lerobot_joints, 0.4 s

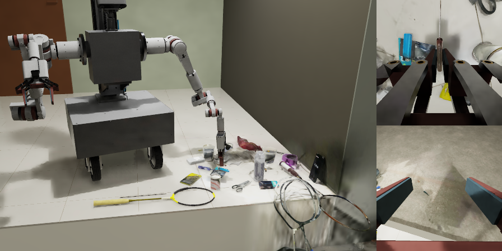R joints 153 -77 -83 -98 11 112 -5, 723 -405 644, 77 -1 -64, -1 -100 1, 78. L joints -82 -62 108 -106 -20 89 -76, 431 513 98, 2 6 -100, 79 -61 -2, 8. Torso joints 11. Base. Camera 1967 -373 977, -86 38 -34, 40 92 0
{"right_j1.pos": 152.9, "right_j2.pos": -77.4, "right_j3.pos": -83.4, "right_j4.pos": -98.2, "right_j5.pos": 10.8, "right_j6.pos": 111.7, "right_j7.pos": -5.1, "right_grip.pos": 100, "left_j1.pos": -82.4, "left_j2.pos": -61.7, "left_j3.pos": 108.4, "left_j4.pos": -105.9, "left_j5.pos": -20.3, "left_j6.pos": 89.0, "left_j7.pos": -75.8, "left_grip.pos": 11, "t1.pos": 10.7, "forward.pos": 0.0, "left.pos": 0.0, "turn_left.pos": 0.0}

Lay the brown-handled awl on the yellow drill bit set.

{"right_j1.pos": 152.9, "right_j2.pos": -77.4, "right_j3.pos": -83.4, "right_j4.pos": -98.2, "right_j5.pos": 10.8, "right_j6.pos": 111.7, "right_j7.pos": -5.1, "right_grip.pos": 100, "left_j1.pos": -81.7, "left_j2.pos": -62.2, "left_j3.pos": 120.7, "left_j4.pos": -118.6, "left_j5.pos": -16.1, "left_j6.pos": 94.6, "left_j7.pos": -59.2, "left_grip.pos": 0, "t1.pos": 10.7, "forward.pos": 0.0, "left.pos": 0.0, "turn_left.pos": 0.0}
